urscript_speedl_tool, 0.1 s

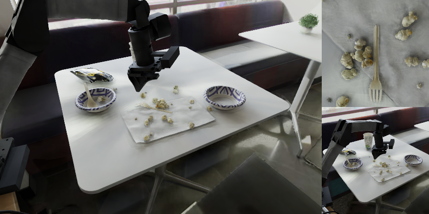R -79 350 620, 15 99 3, -37 8 -93, 35. Camera 443, -1 58 82, 100 2 0

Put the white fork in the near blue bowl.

speedl(in_tool([0.002, -0.006, 0.112, -0.08, -0.06, -0.01]), a=5)
rq_move(136)
